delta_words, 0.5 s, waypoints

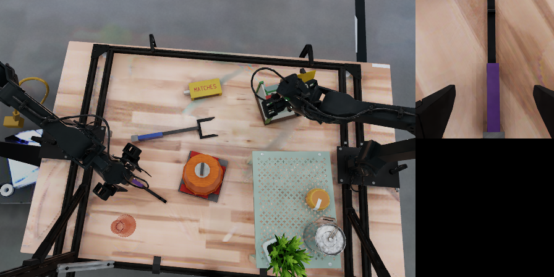R 235 885 378, -27 77 58, -90 0 -43, 34. L -240 953 110, 37 89 -25, -55 -1 -84, 68. Camera 1005, 1 97 25, 100 -1 0

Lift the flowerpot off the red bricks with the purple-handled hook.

R right 0 L right 14 down 37 near 9 tipright 1 close 32
